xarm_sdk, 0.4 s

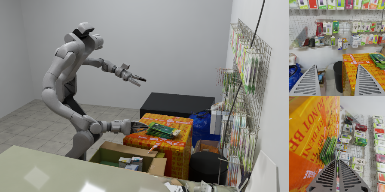R 535 -177 59, 81 56 -13, 2 20 98, 4. L 346 256 218, 94 -1 -34, -2 -100 -2, 119. Camera 1057 -1673 855, -32 88 -34, 94 34 0
right.set_servo_cartesian([535.1, -176.6, 59.0, 97.7, 8.9, 125.9])
right.set_gripper_position(29)
left.set_servo_cartesian([345.8, 255.7, 218.5, -176.5, -70.2, -4.5])
left.set_gripper_position(842)

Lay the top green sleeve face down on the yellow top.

right.set_servo_cartesian([528.0, -188.8, 56.0, 98.0, 9.0, 125.6])
right.set_gripper_position(311)
